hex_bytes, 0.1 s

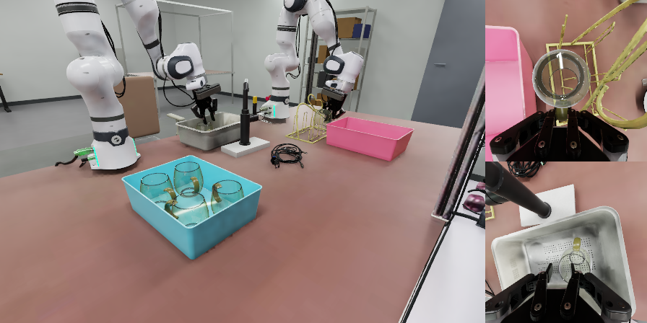R -163 310 1199, 21 97 11, -74 23 -63, 44. L 471 347 1341, -24 97 7, -63 -21 74, 18. Camera 429, 0 40 91, 100 -1 0

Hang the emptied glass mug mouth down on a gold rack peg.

8027FF83C8008008007F58008008007F78067FCFEC
